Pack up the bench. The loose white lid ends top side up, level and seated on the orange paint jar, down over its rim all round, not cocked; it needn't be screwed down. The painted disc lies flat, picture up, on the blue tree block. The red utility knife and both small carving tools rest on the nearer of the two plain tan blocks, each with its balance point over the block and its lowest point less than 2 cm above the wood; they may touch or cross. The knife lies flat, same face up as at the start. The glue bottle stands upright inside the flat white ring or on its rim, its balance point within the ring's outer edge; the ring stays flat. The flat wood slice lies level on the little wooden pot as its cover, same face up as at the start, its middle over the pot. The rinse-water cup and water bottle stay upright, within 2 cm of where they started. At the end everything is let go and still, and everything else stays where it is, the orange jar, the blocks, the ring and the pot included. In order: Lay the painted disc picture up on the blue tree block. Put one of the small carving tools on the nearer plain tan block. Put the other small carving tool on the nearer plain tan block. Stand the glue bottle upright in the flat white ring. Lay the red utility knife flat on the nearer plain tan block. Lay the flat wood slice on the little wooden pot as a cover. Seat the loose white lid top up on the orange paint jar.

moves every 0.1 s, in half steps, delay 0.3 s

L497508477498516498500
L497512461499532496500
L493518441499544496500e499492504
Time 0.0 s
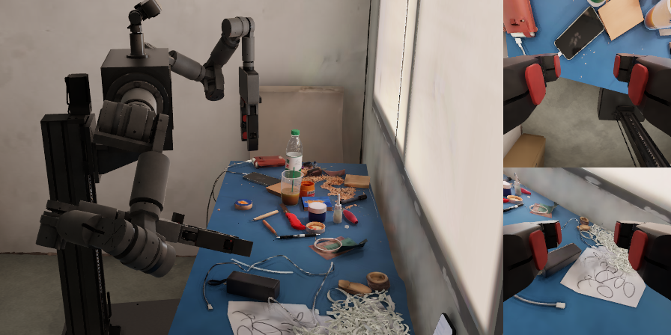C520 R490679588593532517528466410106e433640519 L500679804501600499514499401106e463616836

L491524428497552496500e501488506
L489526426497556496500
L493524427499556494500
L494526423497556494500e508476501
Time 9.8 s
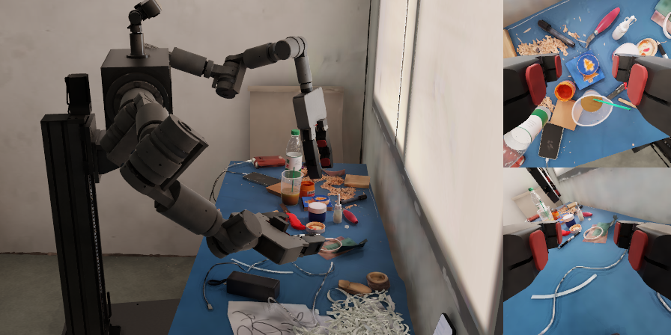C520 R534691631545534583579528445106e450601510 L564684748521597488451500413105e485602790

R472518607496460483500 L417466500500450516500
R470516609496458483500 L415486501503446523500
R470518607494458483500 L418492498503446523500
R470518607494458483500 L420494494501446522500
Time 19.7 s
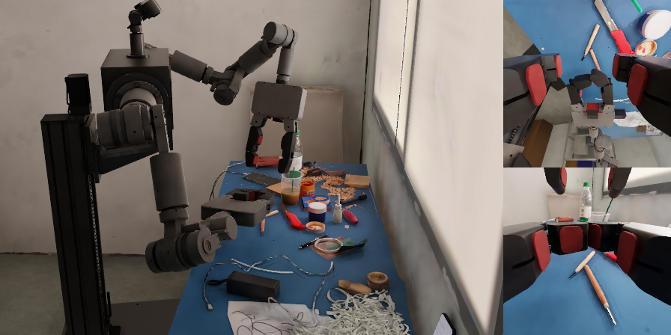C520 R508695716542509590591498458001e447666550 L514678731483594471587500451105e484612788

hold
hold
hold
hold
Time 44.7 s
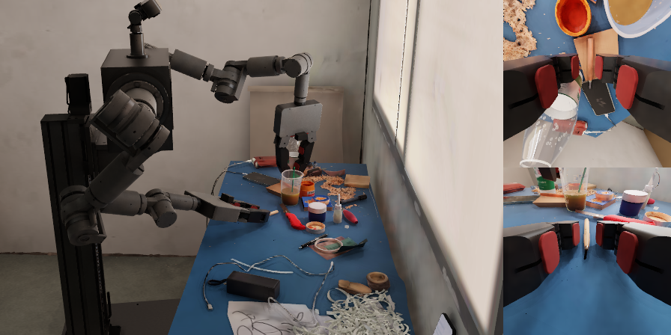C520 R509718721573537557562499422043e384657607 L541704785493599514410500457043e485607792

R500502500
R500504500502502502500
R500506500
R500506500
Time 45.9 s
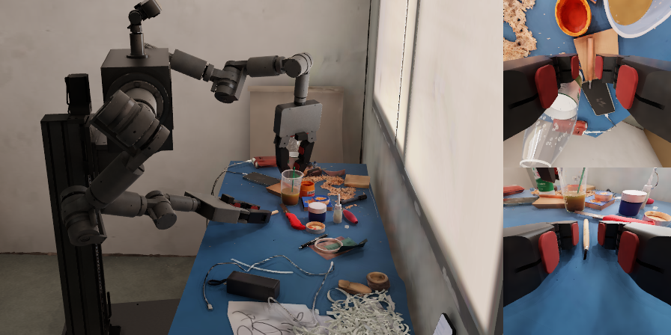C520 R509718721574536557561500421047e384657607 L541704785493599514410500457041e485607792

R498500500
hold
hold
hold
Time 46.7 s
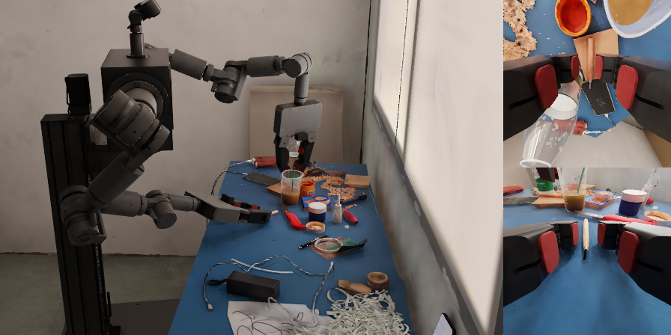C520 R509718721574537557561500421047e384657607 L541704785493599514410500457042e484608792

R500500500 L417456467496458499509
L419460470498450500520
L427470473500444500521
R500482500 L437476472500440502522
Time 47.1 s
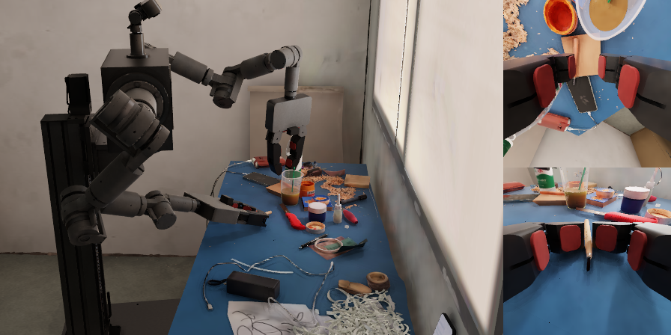C520 R508719721573538557562500421001e384657607 L530697779494599511418501443053e483615797

R500468500 L447480473499440504515
R494454497502496498499 L462482467499442506514e504486497
R491444495504492497499 L473482460501442508508e508474503
R491438495513478490499 L482480451499442508506
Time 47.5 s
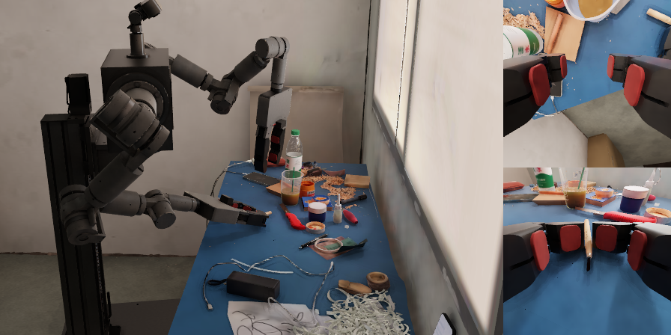C520 R508718721573538557561500421001e384657606 L515690773489599506449500414089e481621795

R495430493523464481499 L492482451497442506500
R497444492523458477499 L501482444497442508500e507470493
R501456496523460479499 L507482442497442510500e508462499
R509468493519466480499 L510482435495442507500
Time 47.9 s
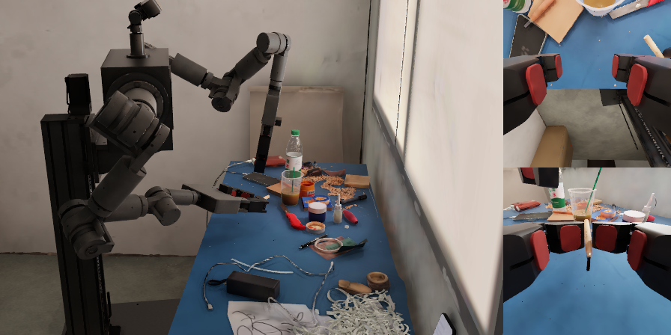C520 R507704721568528568570502429001e392663591 L510687764483598499492498400104e482618792

R507472495516472484499 L510484439497442508500
R507484495509484489499 L512484439497442510500e502482498
R504494499502496496499e534492490 L512484439495442509500e503484506
L510482439495442507500
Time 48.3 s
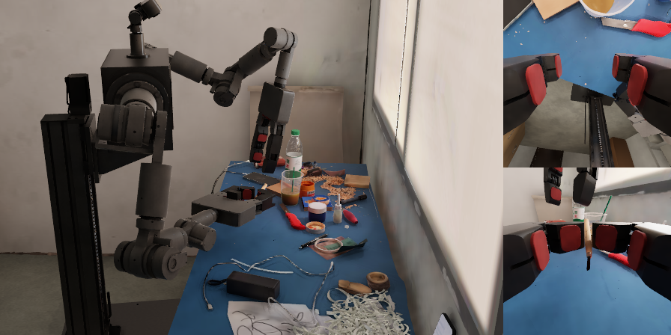C520 R507697719550509586587500450001e430672559 L511683752479597489535497407105e484613790

L510484441497442510500
L509486449497450508500
L508488457497458506500e499506510
L503494476498480504500e500498514
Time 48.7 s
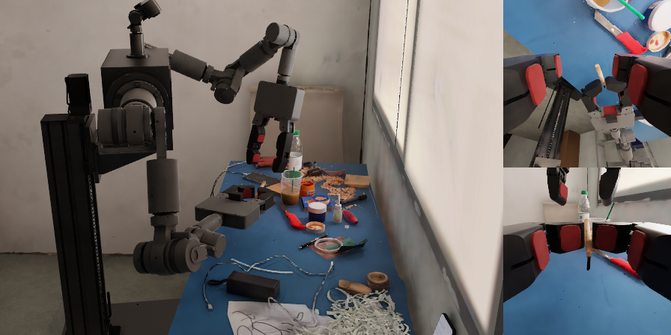C520 R507695719546505589589499454001e440670555 L513679739480595477572498431105e484611789

L501498492
hold
hold
hold
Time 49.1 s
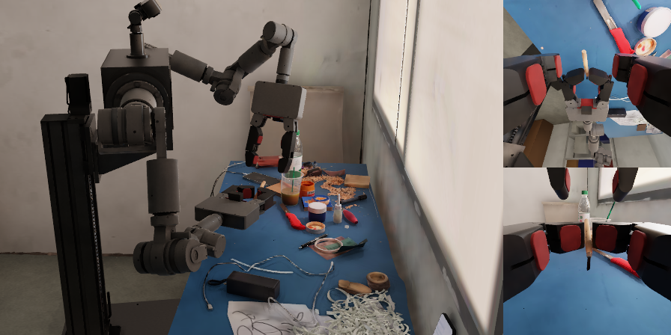C520 R507695719545505589589499454001e440670555 L514677730483594470586500450105e484612788

hold
L490528499500490500460
L482556496500482500460
L483562490500488500479
L488558486500496500488e486540516
L492546485500500500516e492524517
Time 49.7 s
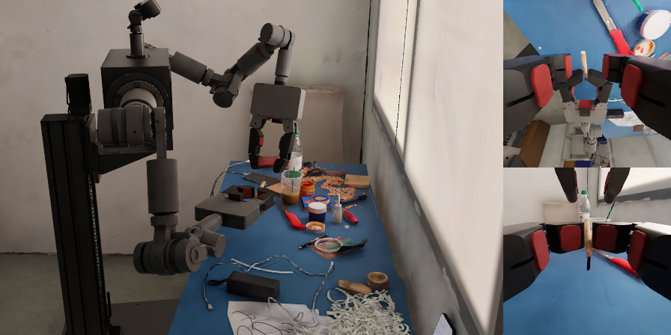C520 R507695719546505589589499454001e440670555 L514681730485594469589499454060e483616789

L493536489
L495526489
L497520494
L498510498500500500460
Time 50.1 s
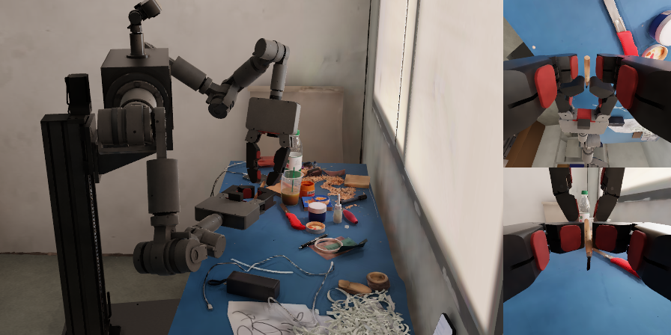C520 R507695719546505589589499454001e440670555 L511692728486594469590499456046e480626792

L500502500500500500460
L500500500500500500491
hold
R500504498
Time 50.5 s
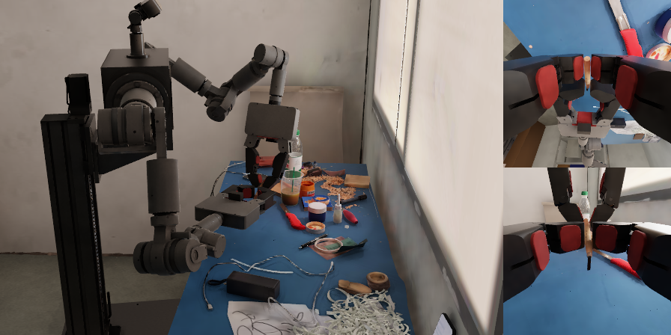C520 R507694719546504589589499454002e440670556 L510695727485594469590500456010e479628792

R500504498
R500504500 L498508498
R500504500 L499514494
R498504498 L499518494
L497518494e497504512
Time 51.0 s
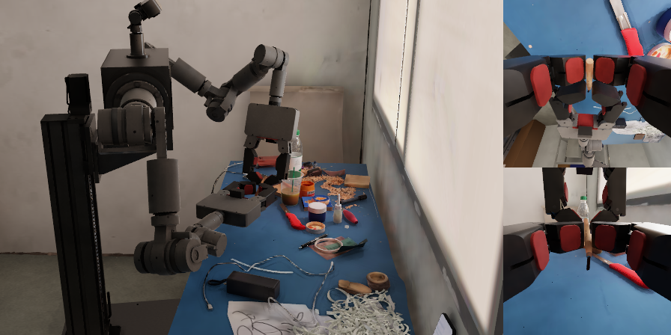C520 R508692719546502589589499454002e440670556 L510696727485594469590500456002e479629792

L499512496e500498514
L500506498
hold
hold
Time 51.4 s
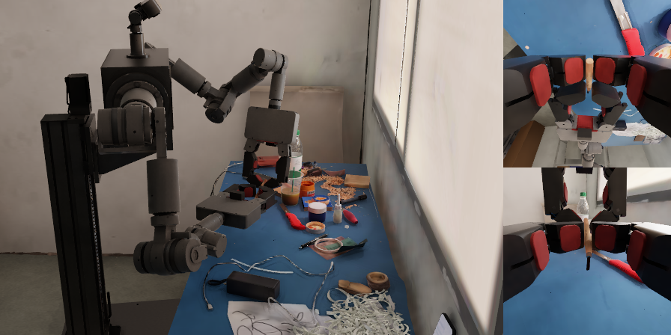C520 R508694719546504589589499454002e440670556 L510699726486594469590500456002e479630793

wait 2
R499500496500500500540
R497500492500500500540
R492500483500500500540
R487498476500500500535
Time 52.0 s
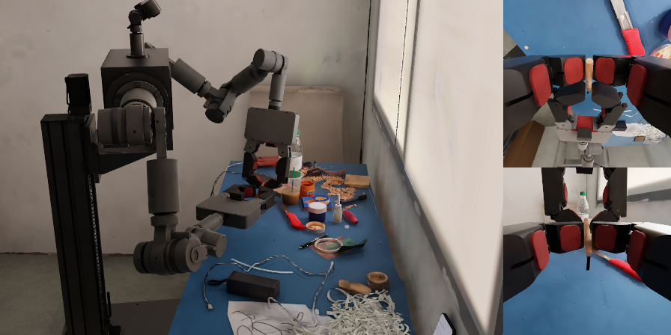C520 R508695719546504589589499454002e440670556 L510699726486594469590499456002e479629793

R482500465500500500540 L501496508
R477500457500500500535 L502492516
R476502455500500500523 L500492532500518498499
R476500455500500500506 L497490542502536496499
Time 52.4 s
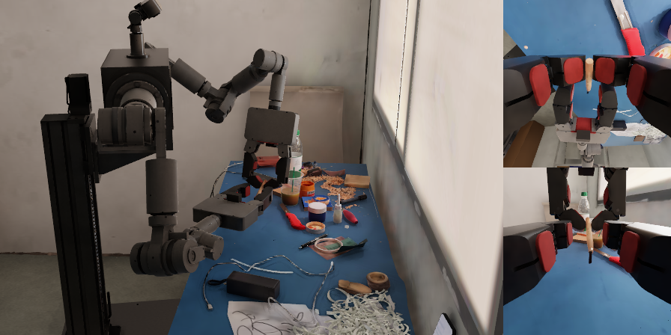C520 R505695715546504589589499454077e438668552 L510699726486594469590499456002e479629794

R516494466494498503500 L495486554503550492499
R555490477489498507500 L498484564503558490499
R586484477485498506500 L498484566505560491499
R596478474483498508500 L496484566505560491499
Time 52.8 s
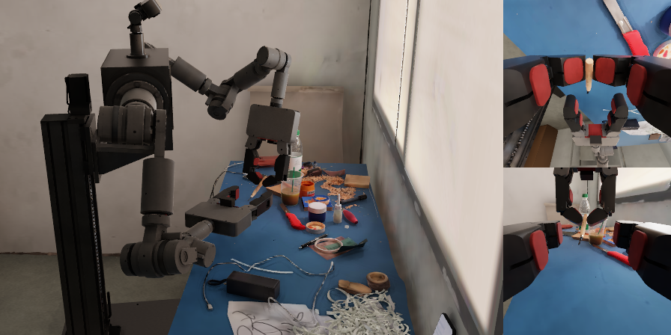C520 R501694706545505589589499455106e437664544 L510697732482594472580498441002e480625796

R600480472481498510500 L496484566503562492499
R600482472481496510500 L496484566503562492499
R606478473481498508500 L498484566505562491499
R608474475481502508500e609392500 L500486566505560491499
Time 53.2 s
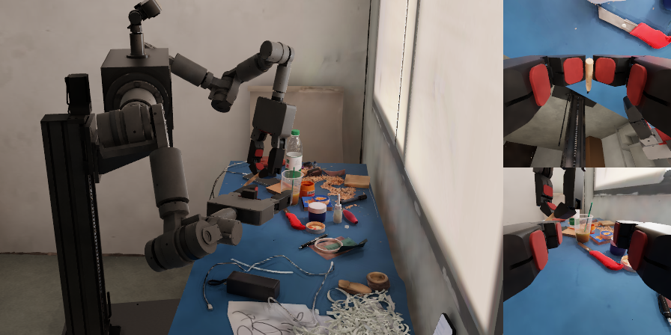C520 R519690700544517588590499456106e454655537 L509694746480597484546495411002e482618798

R608484492478512515500e568462533 L504490561503560492499
R606490509475522521500 L509492558503562492499
R591504528475534525500 L518496553503562492499
R583508543475544525500 L524502549501560494499
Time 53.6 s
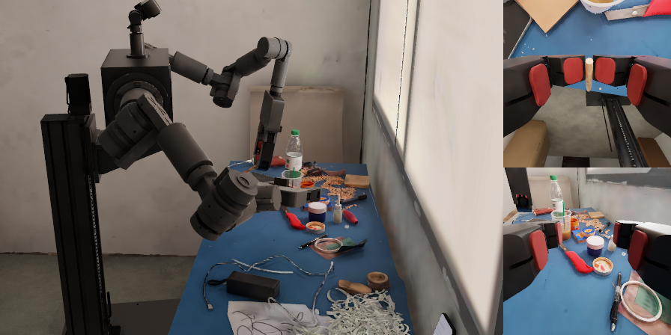C520 R542686695543533584589500454106e478637538 L509692760481598496501496400002e482614802

R572514553474548527500 L539510541499560494499
R563514560475548525500 L550514533499562496499
R556512566477548523500 L561522528501562496499e504502484
R555524557477548525500 L567526529500562498499e505508478
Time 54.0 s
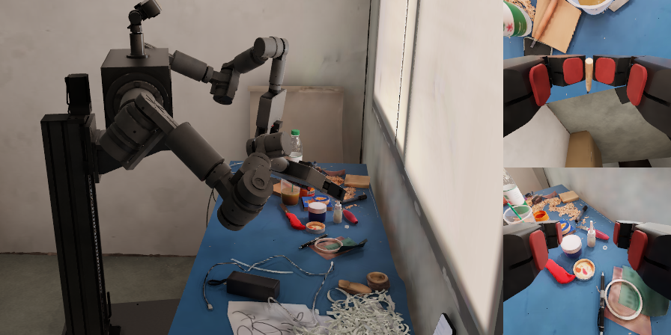C520 R561688701554557562573505432106e490642566 L513691771487599504455498411002e482612806

R538532551481538520500 L574536536502556500499
R530550532484528514500 L580546538506548503499
R511524528495512507500 L557554527506530503499
R501504510 L532558516504516501499e502528466
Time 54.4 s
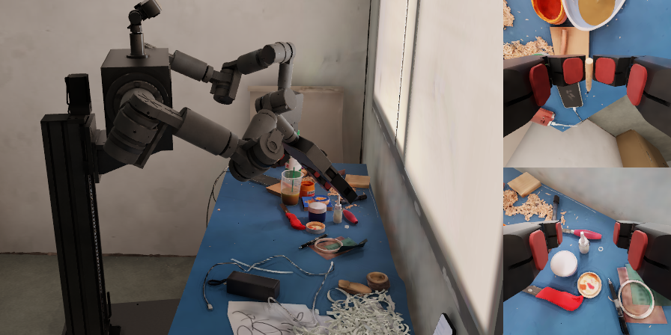C520 R575693712559575530544501410106e494631612 L526697778492599509420499440002e482611804

L511556507e497544479
Re506488497 L500554502
Re506488497 L500530500
L500510500
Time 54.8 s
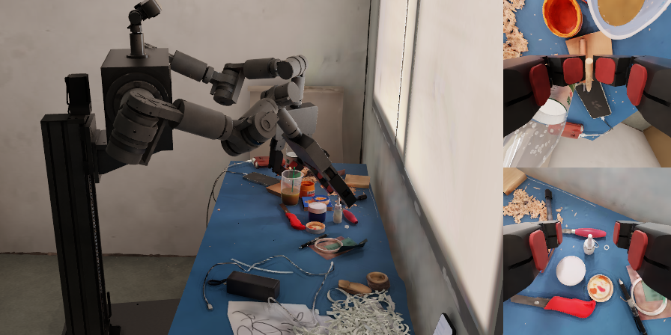C520 R577698716557579521536500407106e490622629 L537708783494599514409500458002e484611797

hold
hold
hold
hold
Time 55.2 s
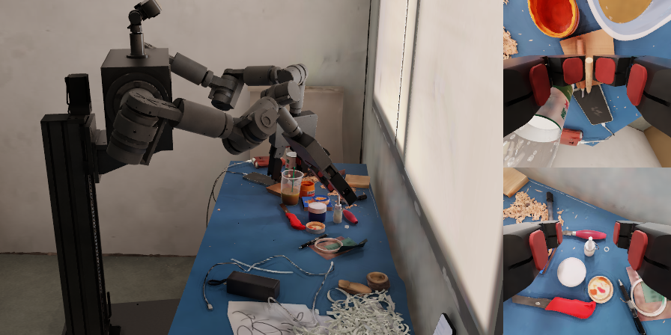C520 R577697717557579522536500407106e490621628 L536714783493599514409499458002e483616796

hold
hold
hold
R497512494495494505460 L500496500500498500527
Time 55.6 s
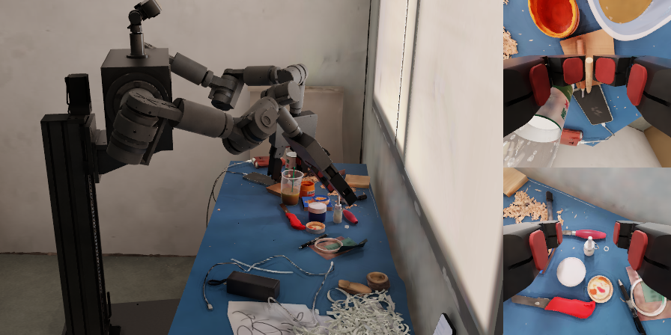C520 R577697717557579522536500407106e490620628 L536714783493599514409499458002e483616796

R492522487492490513460 L502494500500498500527
R493528493495494509493 L500494500500500500525
R498530500500498502485 L500494500500500500495
R500532500 L500486502
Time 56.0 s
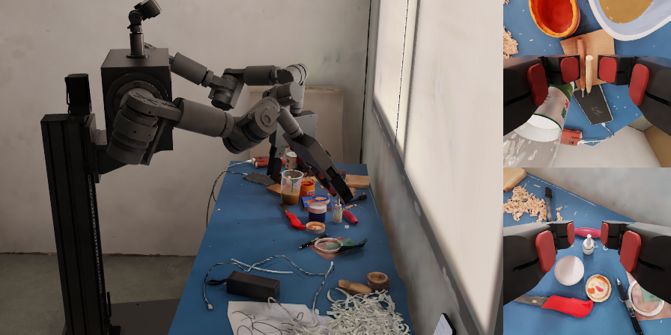C520 R577699715554581521538498408064e491620628 L536713784493599514410499457018e483615796

R500534500500500500505 L500478500500500500507e501498490
R500530500e498502500 L500458500500500500514e503488488
R500526500 L500440502
R500520500 L477444487496492498500
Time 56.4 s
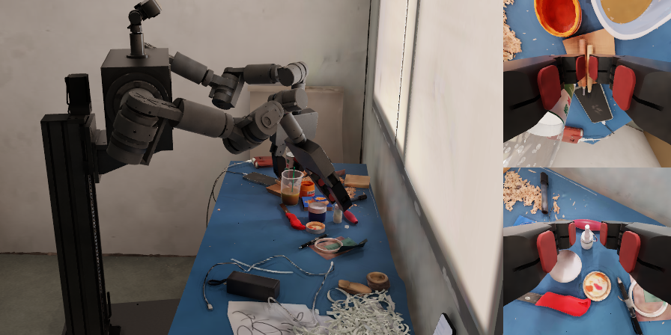C520 R576706715551583521540499408057e491620628 L537711784493599514410500457025e483614796

R500514500 L453456472492482497500
R500508500500500500460 L432464461488494497517
R500502502500500500460 L417464457485506494518
R500500502500500500484 L409470452481528494536
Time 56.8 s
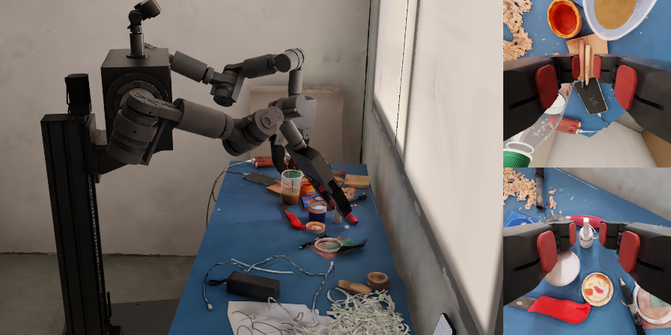C520 R576710714552583521540499408056e490621628 L534699781494599512412500453035e483613797

R500500500500500500495 L409476452479544493530
L420482460481542494531
L432486465483538494521e472508563
R499474494 L462494479490520497506e484482561
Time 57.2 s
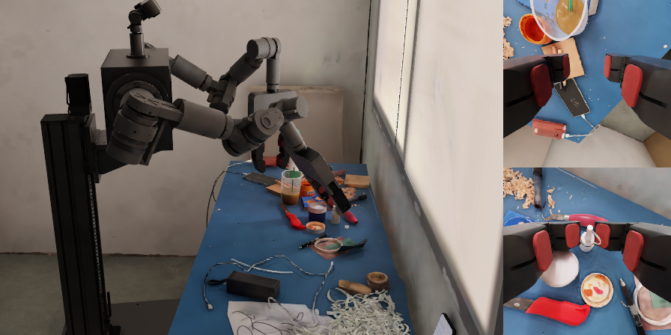C520 R577711714552583521539499408004e490622628 L517692771499600499407499464080e478624806

R500450486 L486498496
R500454466
R500462454 Le497478522
R502484466 Le497478522
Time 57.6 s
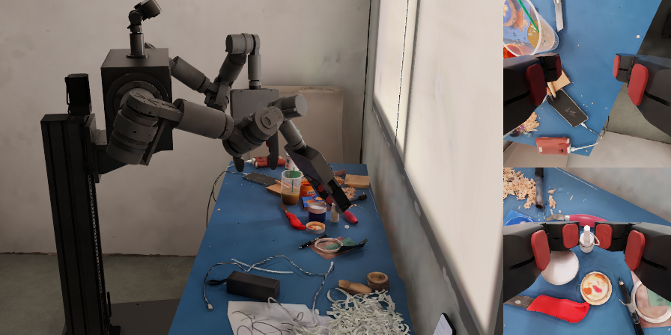C520 R576708714552583521540498408003e491622626 L506690766501599489401499484106e473627816

R501498490
Re504492497
hold
hold
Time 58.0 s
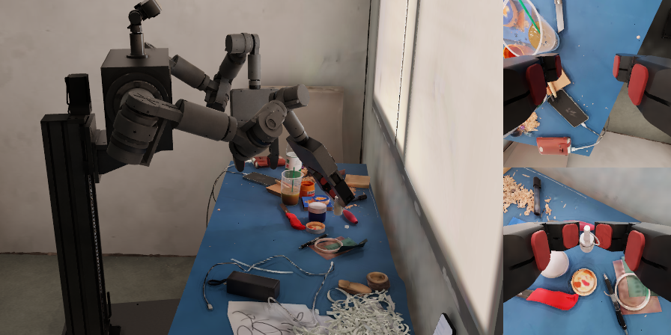C520 R577701707552583521539498408003e495622620 L506690766501599489401500484106e473624818

hold
hold
hold
hold
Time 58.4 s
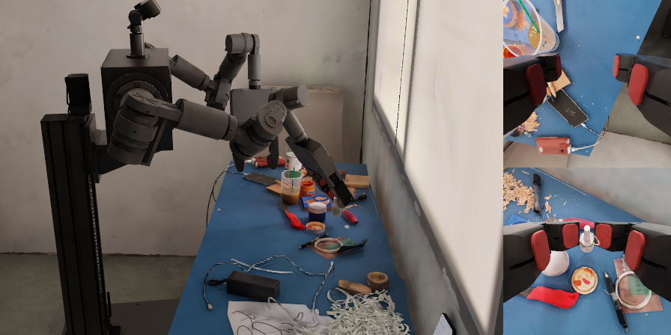C520 R576702707552583521540498408003e496621619 L506690766501599489401499484106e473624818

hold
R496496471
R491494442
R487496412
R484492403500502500498
R481498399500506502498
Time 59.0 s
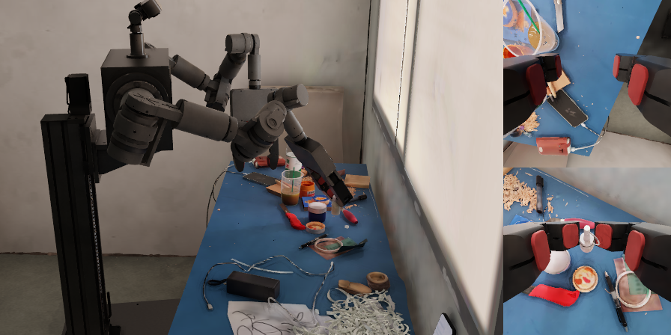C520 R576700705552582522540499409003e497622615 L506690766501599489401499484106e473624818

R477498396500508502498
R475502398500510502498
R474506404500510500498
R484532433498506500498
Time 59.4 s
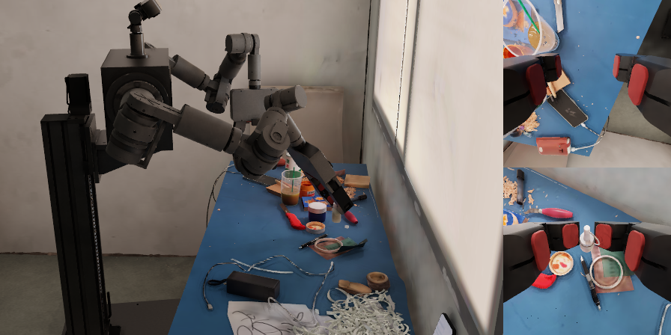C520 R572698685553582521538500407003e501627598 L506690766501599489401499484106e473624818

R492556467e490520466
R496548487e492514481
R499534496
R500516500
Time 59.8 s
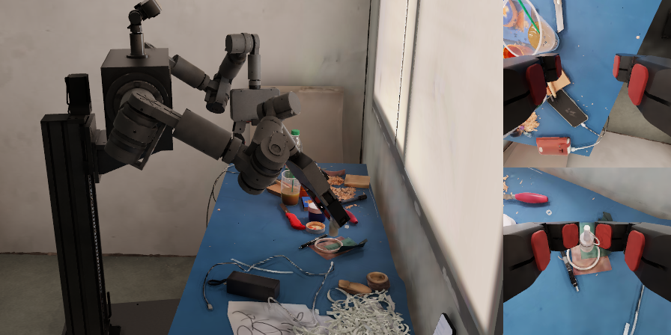C520 R568703668553583517532499405003e501631584 L506690766501599489401499484106e473624818

hold
hold
hold
R498496500502502500540 L494504471498510498500
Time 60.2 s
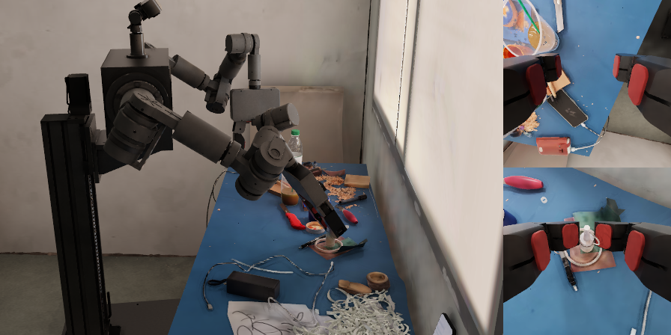C520 R566710668552584517533498406003e499634582 L506690766501599489401499484106e473624818

R494492499502502500540 L485506444499518496500
R494488497500502500540 L484510417497520496500
R494486499500500500524 L488512402497520496500e519498458
R488462497500500500526 L505514396497516496500e523496446
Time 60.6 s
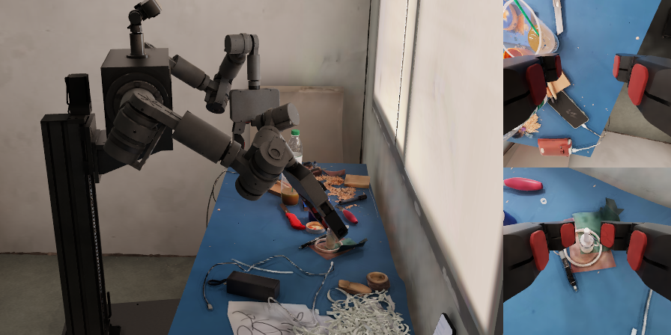C520 R566709668552583517532499405036e500633582 L505690762502599489401500488106e474624817

R483438494500500500514 L519514400494510497500
R483430494500500500513 L537512402494500499500
R483436492500500500510 L550514410496494499500
R485444462499512506512 L563514417494488501500e512500425
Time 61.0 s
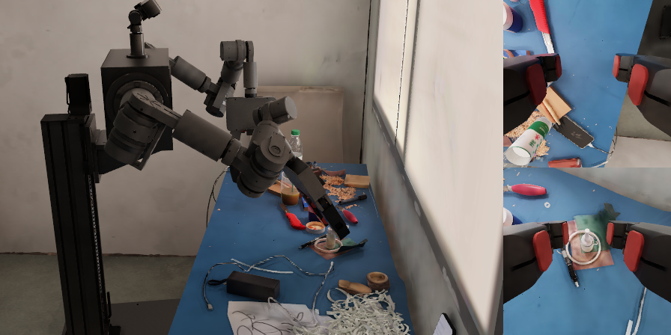C520 R565703667553583517532499405084e501631582 L504693742503599486400503501106e478625806

R488448436500522512509 L568512424494484501500e509496427
R499478415502530516500 L568522428496482501500
R508508406502536518500 L565530430496484501500
R510516405502538518500 L546546451496488501500
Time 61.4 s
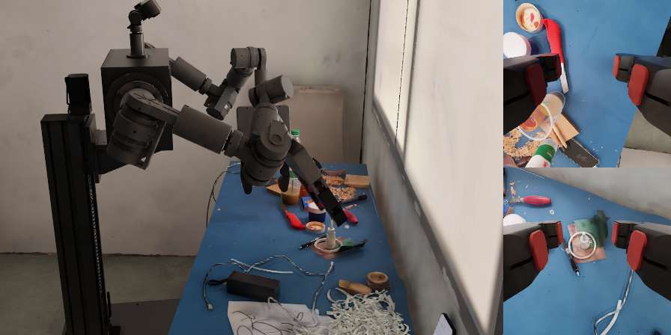C520 R561689662551585515527500404105e504624583 L515696723503598482400502494106e481624792

R510516405502536518500 L526556471498494500500
R510518403500536518500 L512534487
R511518401500538518500 L504510499
R510520406502538518500
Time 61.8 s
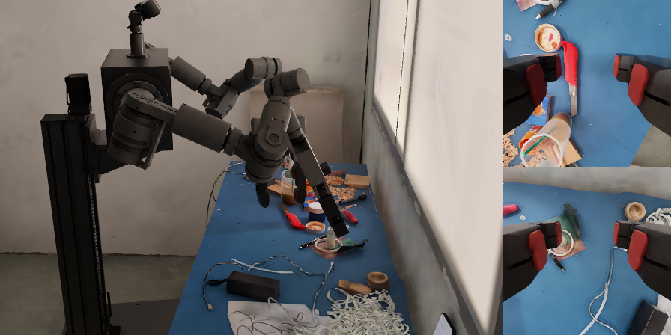C520 R563690642542591503500503400106e505621579 L527703710505598479401501484106e482623781

R510522408502536518500e502480472
R509534416502532516500e499486474
R510546425502528514500
R506556450501518510500
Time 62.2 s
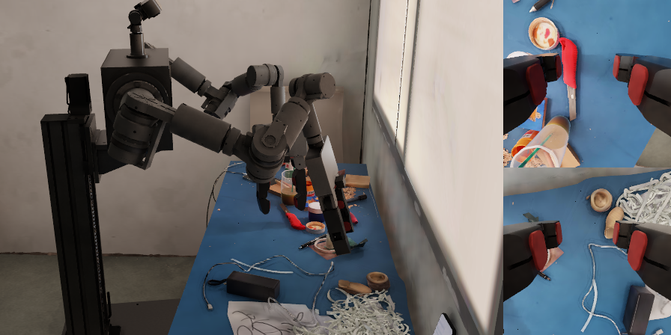C520 R565694621529596494472502404106e505619574 L527707710504598480401501483106e481625781

R504562472499510506500
R502536488
R498510498
hold
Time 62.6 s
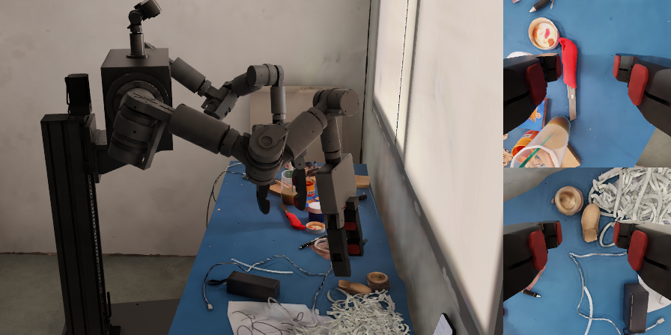C520 R566704607518598490454499411106e504619570 L527707710504598480401501483106e481625781

hold
hold
L512514500
L524528499498500502500
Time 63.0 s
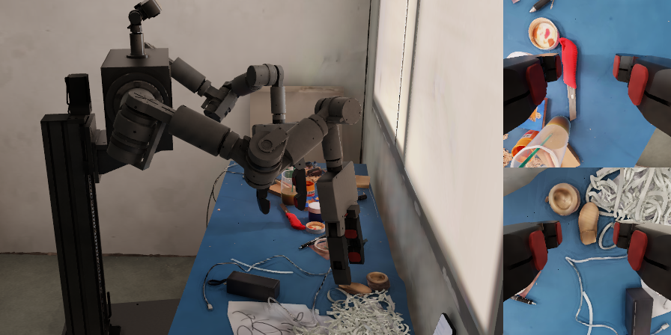C520 R566707606518598489454499411106e503621569 L527707710504598480401501483106e481625780

L516532500
L504532499
L500528500
L498526500
L500520500
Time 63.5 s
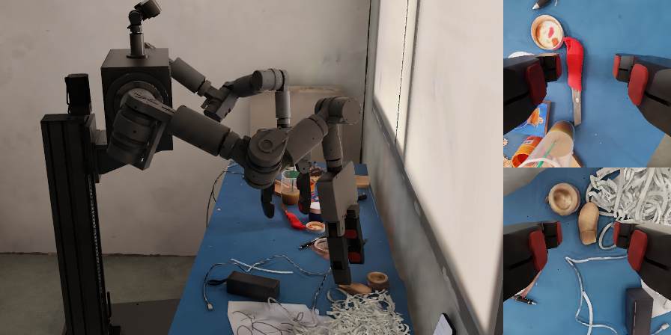C520 R566707606518598489454499411106e503621569 L531712710504598479401500483106e481625780

L500516500
L500510500
L500508500
L500506500502500500494
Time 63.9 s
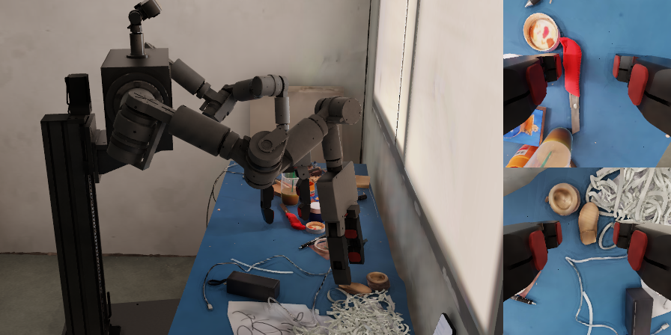C520 R566707606518598489454499411106e503621569 L531716709504598478401500483106e480628780

L500506502502500500494
L500506502500500500487
L500506500500500500487
L500504500500500500487
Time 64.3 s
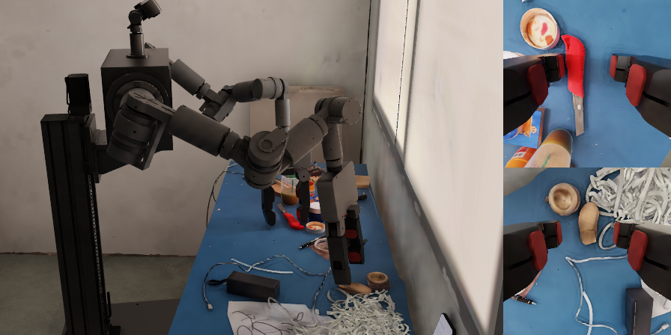C520 R566707606518598489454499411106e503621569 L531718710504598479401500483098e480628780

L500502500500500500487
L500504502500500500487
L500504500500500500487
L500504500500500500487
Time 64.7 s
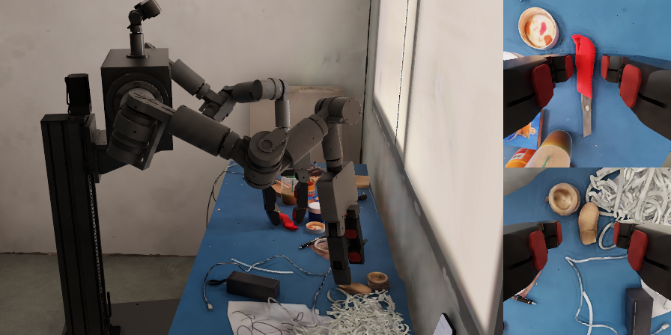C520 R566707606518598489454499411106e503621569 L531719709504598479401500483070e480629780

L500504500500500500487
L500506500500500500487
L500504500500500500487
L500502500500500500487
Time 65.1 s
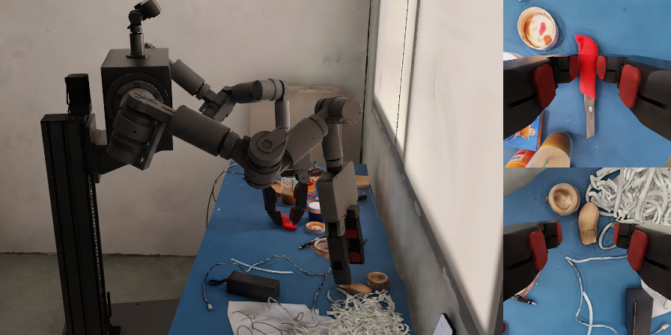C520 R566707606518598489454499411106e503621569 L531719709504598479401500483043e480629780

L500500500500500500487
L500500500500500500490
L500500500500500500493
L498472502500500500495
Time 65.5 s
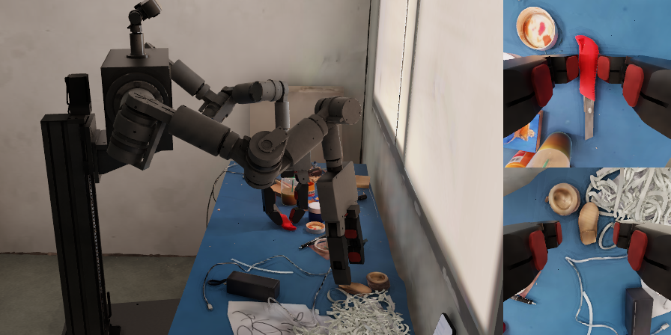C520 R566707606518598489454499411106e503621569 L531720709504598479401500483022e480629780

L498442502500500500495
L474428501500500500495
L450424498500500500514
L441442501500500502495
